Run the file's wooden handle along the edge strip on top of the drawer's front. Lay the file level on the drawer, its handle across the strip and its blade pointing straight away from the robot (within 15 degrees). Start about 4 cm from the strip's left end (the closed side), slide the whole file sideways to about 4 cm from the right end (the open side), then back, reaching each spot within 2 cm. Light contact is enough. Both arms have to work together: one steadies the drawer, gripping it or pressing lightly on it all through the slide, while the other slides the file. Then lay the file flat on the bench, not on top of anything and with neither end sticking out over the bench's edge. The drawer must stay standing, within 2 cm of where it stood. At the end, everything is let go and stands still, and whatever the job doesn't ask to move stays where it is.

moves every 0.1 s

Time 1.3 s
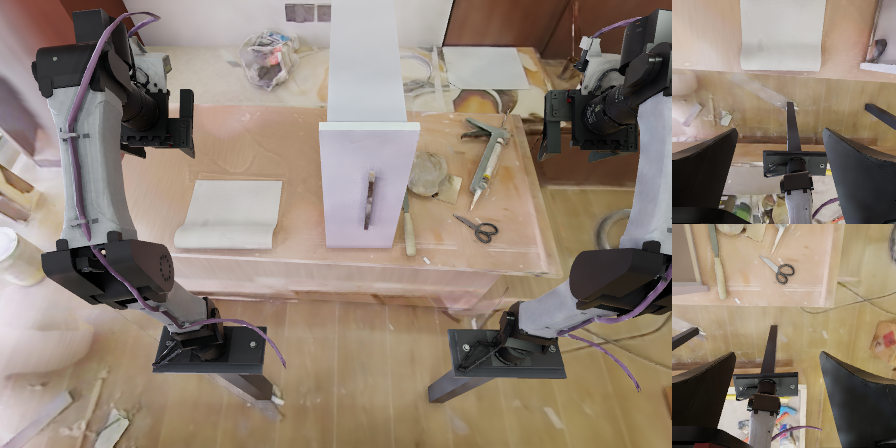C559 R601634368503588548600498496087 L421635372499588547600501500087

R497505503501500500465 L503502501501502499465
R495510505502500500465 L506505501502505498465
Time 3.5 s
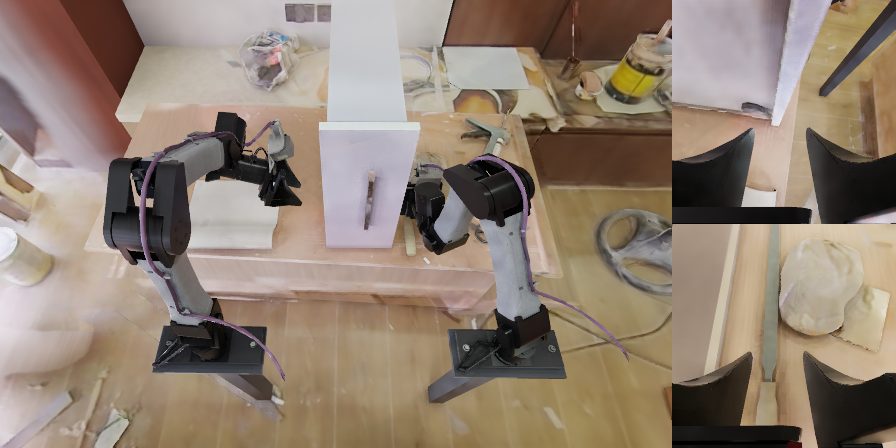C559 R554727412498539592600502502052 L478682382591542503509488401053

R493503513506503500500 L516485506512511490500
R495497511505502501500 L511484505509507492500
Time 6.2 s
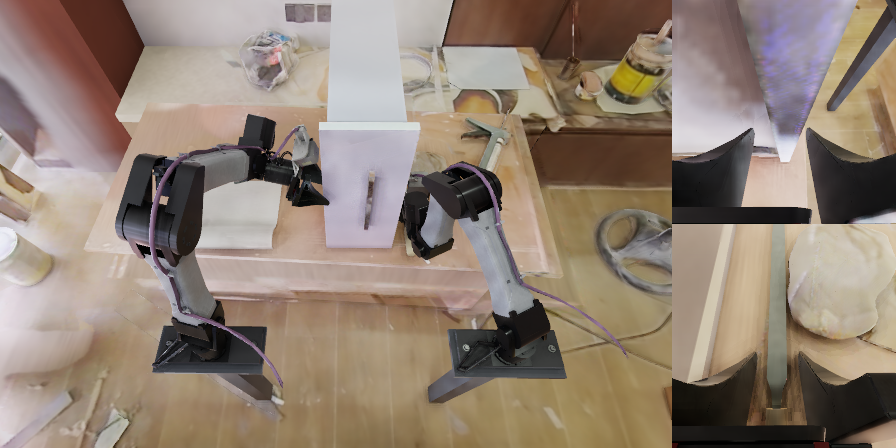C559 R550740417499534594600502500043 L495682382595532497497500400053

L496502495498498502500
L496501495499498502500
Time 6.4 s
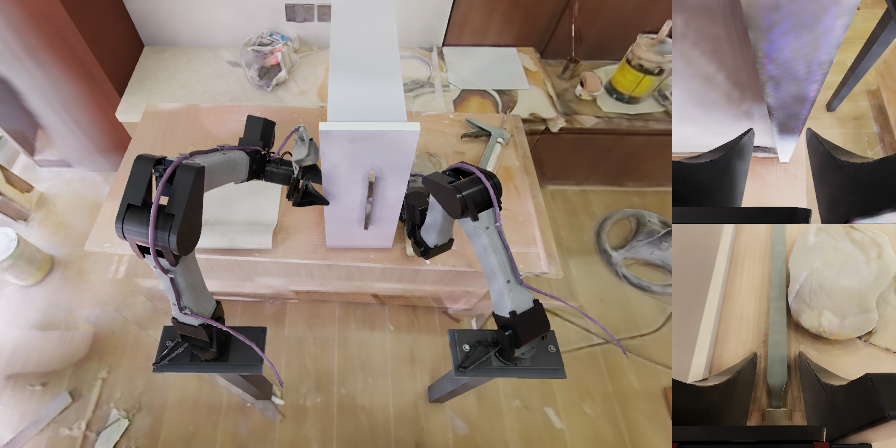C559 R550740417499534594600502500043 L495682382595532497497499400053

L496501496
L496501496
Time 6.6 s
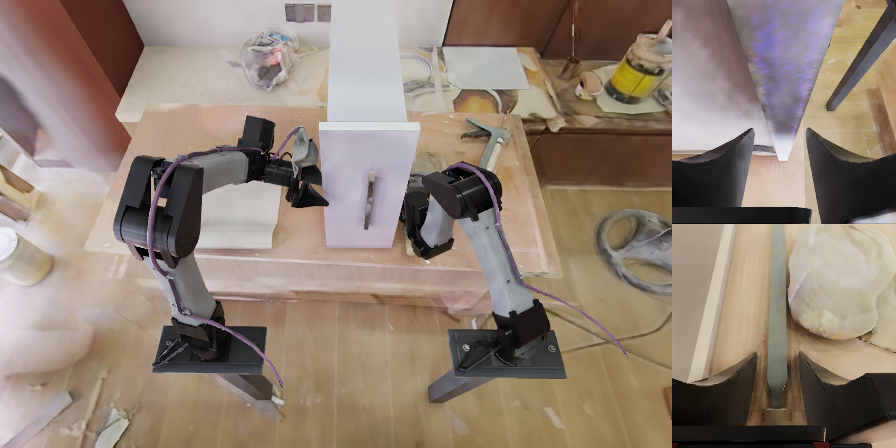C559 R550740417499534594600502500043 L494682381595532498498499400053

L497501498
L498502499
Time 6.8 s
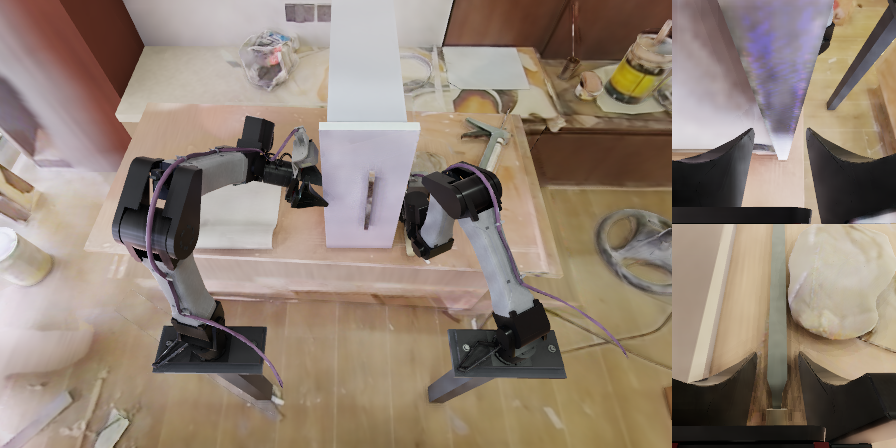C559 R550740417499534594600502500043 L494682381594533498498499400053

L499501499
hold
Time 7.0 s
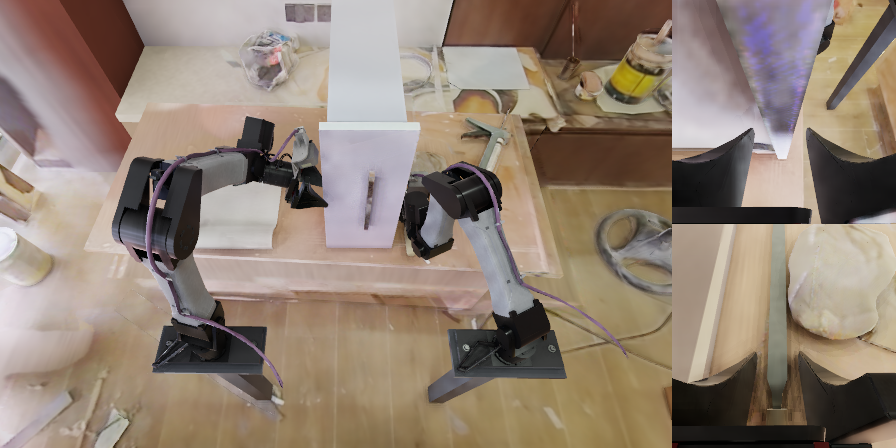C559 R550740417499534594600502500043 L494682381594533498499499400053

hold
hold
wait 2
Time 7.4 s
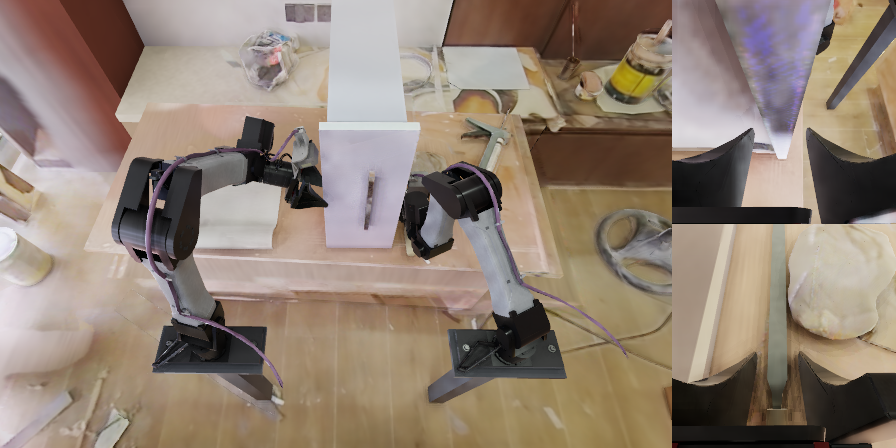C559 R550740417499534594600502500043 L494682381594533499499499400053

R500500499500499500460 L500500500500500500460
R500500499500499500460 L500500500500500500460
